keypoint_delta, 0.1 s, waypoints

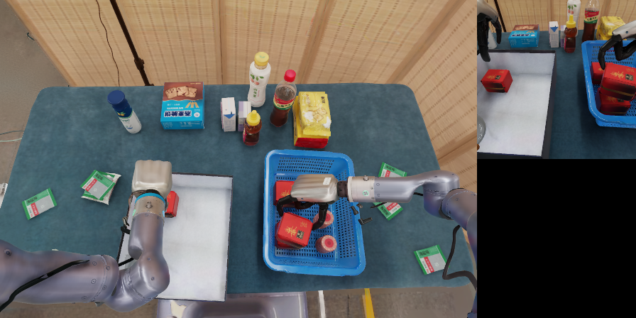R 165 695 153, -30 62 -73, -91 4 41, 76, tips -23 78 128, -35 141 136, -34 80 85, -48 80 71, -62 79 58. L -174 671 219, -1 100 -2, -4 2 100, 86, tips -5 73 136, 7 146 142, 19 78 94, 34 77 79, 51 79 68. Camera 831, 2 91 42, 100 -2 0

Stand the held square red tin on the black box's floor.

R485452522421503527513499507t500500500 L526483502491500505510500495t500500500i500500500
